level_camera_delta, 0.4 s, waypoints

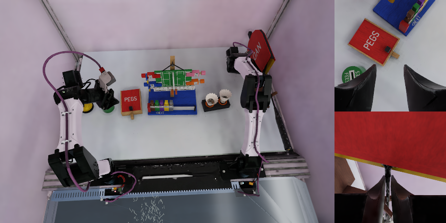R 486 853 648, 95 31 8, 31 -95 0, 6. L -245 761 474, 64 57 51, 62 0 -78, 40. Camera 978, -1 88 47, 100 2 0

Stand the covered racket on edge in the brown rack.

R500503500499500501528 L500500500500500500499
